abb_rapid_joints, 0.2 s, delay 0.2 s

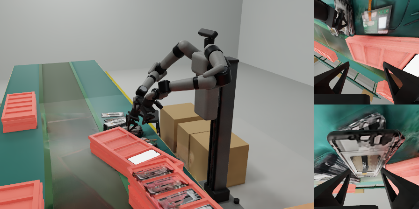R joints -35 40 -57 -101 -80 -22 -61, 477 -102 52, 42 -6 -91, 15 99 0, 76. L joints -51 64 -52 -109 -43 -31 -41, 477 147 221, 35 -33 -88, -22 88 -42, 89. Camera 929 1630 860, -33 -88 -34, -94 35 0
T_ROB_R: MoveAbsJ [-34.5,39.7,-57.2,-101.2,-79.9,-22.3,-60.8], vmax, fine, tool0;
T_ROB_R: g_MoveTo 75.9;
T_ROB_L: MoveAbsJ [-50.6,64.2,-52.5,-109.1,-42.9,-31.2,-41.4], vmax, fine, tool0;
T_ROB_L: g_MoveTo 89.0;

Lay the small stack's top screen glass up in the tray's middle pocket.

T_ROB_R: MoveAbsJ [-36.0,46.2,-52.9,-106.7,-69.7,-24.5,-54.6], vmax, fine, tool0;
T_ROB_R: g_MoveTo 59.8;
